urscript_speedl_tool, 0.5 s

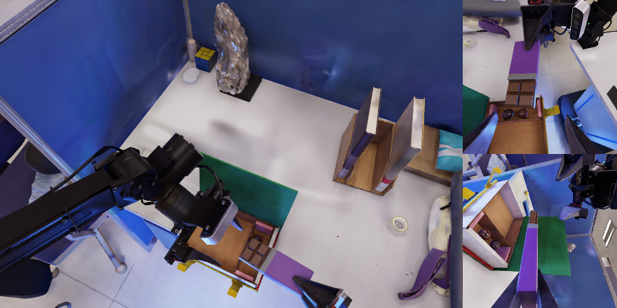R 122 589 75, -69 18 70, 0 -97 25, 15. L -10 551 140, 71 57 -42, -50 0 -86, 74. Camera 747, 0 86 51, 100 0 0

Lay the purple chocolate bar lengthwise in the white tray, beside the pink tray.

speedl(in_tool([0.050, 0.006, 0.041, 0.15, 0.03, -0.39]), a=5) # right
rq_move(255) # right
speedl(in_tool([0.003, -0.002, 0.002, 0.00, 0.01, 0.00]), a=5) # left
rq_move(37) # left
